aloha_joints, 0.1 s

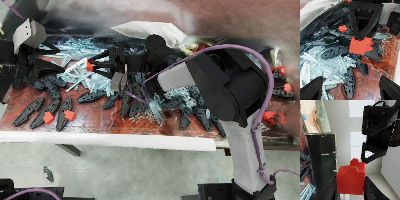R joints 34 131 74 70 -63 -78, 349 107 208, -13 99 10, 4 -10 99, 30. L joints 2 84 69 -48 49 60, 331 193 249, 33 -74 -58, -93 -36 -6, 64. Camera 2 -38 607, 50 -4 -87, -2 -100 3
[0.028, 1.458, 1.211, -0.845, 0.853, 1.041, 0.72, 0.592, 2.291, 1.285, 1.224, -1.100, -1.354, 0.34]

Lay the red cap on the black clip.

[-0.017, 1.481, 1.251, -0.831, 0.877, 1.049, 0.72, 0.592, 2.291, 1.285, 1.224, -1.100, -1.354, 0.00]
